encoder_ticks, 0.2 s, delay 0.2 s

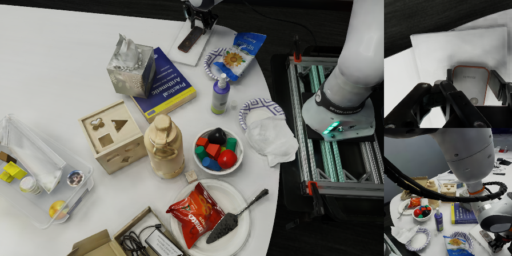R joints -42 30 0 -126 5 159 -109, 418 -382 27, 5 -3 -100, -87 48 -6, 51. Camera 398 478 848, 2 -45 -89, -100 -5 0
1573,2392,2045,619,2104,3859,806,51

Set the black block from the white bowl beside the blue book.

1579,2339,2043,597,2098,3828,819,61
